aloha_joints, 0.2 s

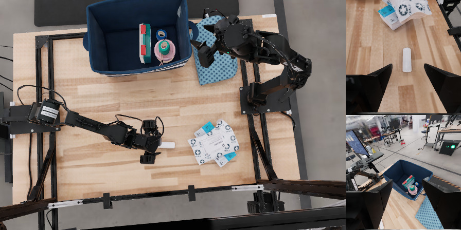R joints -10 75 119 -74 24 25, 121 -196 491, 55 70 -46, 71 -68 -18, 66. L joints -21 119 80 -15 -8 -11, -162 -27 62, -7 -58 -81, -99 13 0, 69. Camera -298 -73 1479, 18 -2 -98, -9 -100 0
[-0.372, 2.081, 1.388, -0.257, -0.135, -0.196, 0.87, -0.171, 1.309, 2.076, -1.294, 0.424, 0.444, 0.82]

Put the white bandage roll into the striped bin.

[-0.368, 2.119, 1.407, -0.237, -0.129, -0.188, 0.63, -0.171, 1.309, 2.076, -1.294, 0.424, 0.444, 0.83]
